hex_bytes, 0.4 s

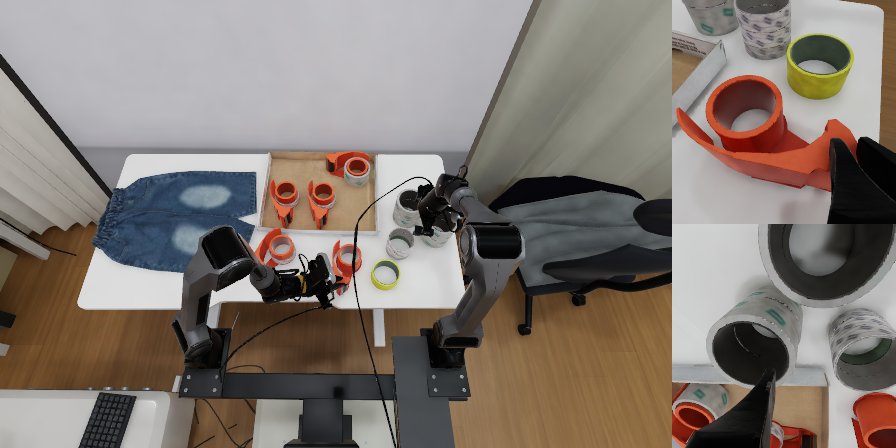R 257 914 523, -14 97 18, -14 16 -98, 99. L 18 974 337, 77 57 27, 34 0 -94, 12. Camera 1061, 1 88 48, 100 -1 0

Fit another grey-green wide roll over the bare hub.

ACF7AC80C68A9E241E0118028007FE800800800E1C
